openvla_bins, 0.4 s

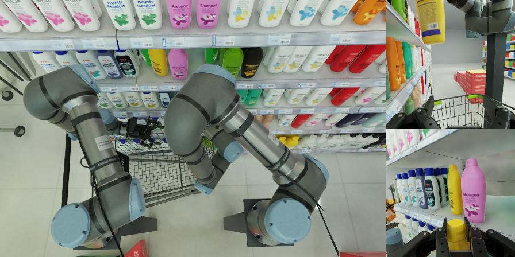R -35 -129 993, -61 -71 35, 80 -53 29, 33. L -154 37 1255, 98 17 -8, -19 91 -36, 87. Camera 948, -1 -37 -93

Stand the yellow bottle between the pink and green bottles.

132 114 115 132 131 132 0 128 128 128 128 128 128 255
